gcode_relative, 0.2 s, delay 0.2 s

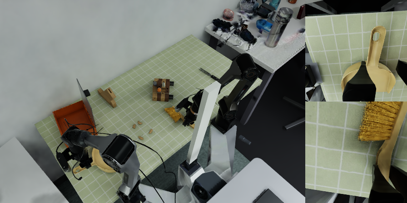R 115 -172 18, 16 3 -99, 15 -99 0, 22. L 233 378 103, 1 0 -100, 100 -6 1, 57. Camera -321 443 1147, 47 -39 -79, -64 -77 0

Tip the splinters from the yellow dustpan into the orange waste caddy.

T1 G91 G1 X0.0 Y0.0 Z0.0 A0.0 B0.0 C0.0 S11.4
T2 G91 G1 X-1.1 Y-0.2 Z-8.6 A0.0 B-0.1 C0.0 S57.4
